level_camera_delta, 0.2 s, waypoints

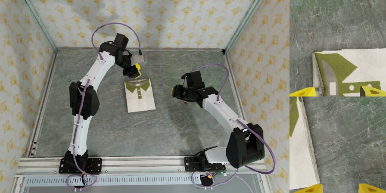R 193 843 471, -30 82 48, 93 37 -7, 30. L -11 808 581, 64 76 7, 13 -2 -99, 36. Camera 987, 2 88 47, 100 -3 0

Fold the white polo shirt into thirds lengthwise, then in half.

R500500500500500500501 L471471471500496514501
